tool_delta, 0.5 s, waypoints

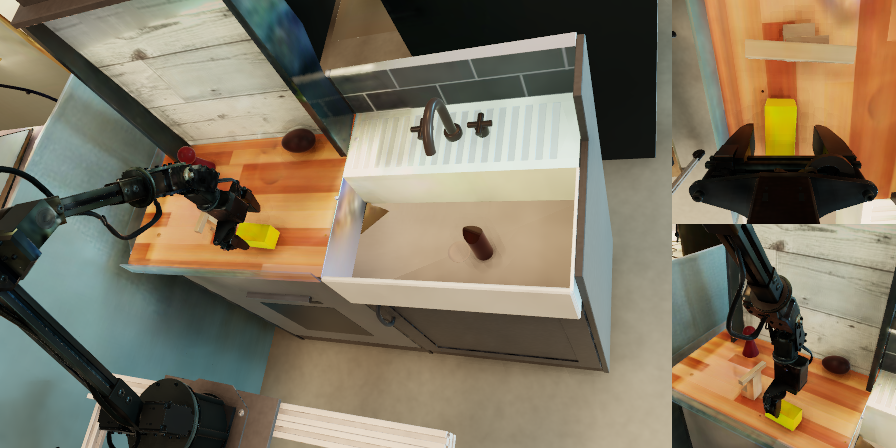R -463 656 405, 1 100 3, 27 -3 96, 54. Camera 792, -38 80 46, 90 43 0

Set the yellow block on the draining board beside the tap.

R498496528502499501489
